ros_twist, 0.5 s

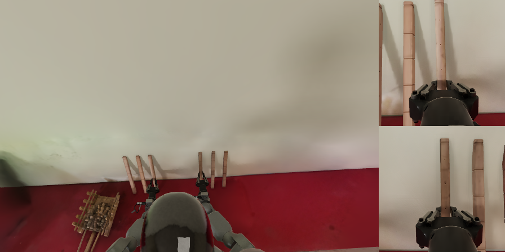R 680 -106 193, 99 0 -11, 0 -100 0, 22. L 669 242 159, 99 0 -11, 0 -100 0, 22. Camera -65 -30 1504, 68 -1 -74, -5 -100 -4

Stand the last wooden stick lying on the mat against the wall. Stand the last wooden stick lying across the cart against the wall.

right_twist: {linear: {x: -0.002, y: -0.001, z: 0.000}, angular: {x: 0.01, y: 0.00, z: 0.00}}
right_gripper: {position: 0.048}
left_twist: {linear: {x: -0.001, y: -0.002, z: 0.002}, angular: {x: 0.00, y: 0.00, z: -0.02}}
left_gripper: {position: 0.048}
